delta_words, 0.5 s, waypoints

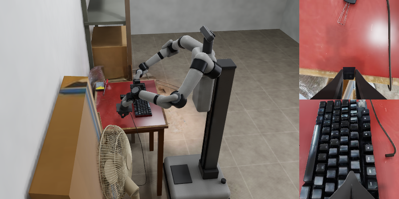R -89 1207 1800, 10 66 -74, -99 1 -13, 0. L -181 1178 1530, -17 95 26, 98 13 17, 16. Camera 1260, 0 56 83, 100 0 0

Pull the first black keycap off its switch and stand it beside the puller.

R left 2 up 3 near 3 tipnear 1 L left 51 down 18 away 14 tipnear 13 ccw 1 tipleft 2 close 16
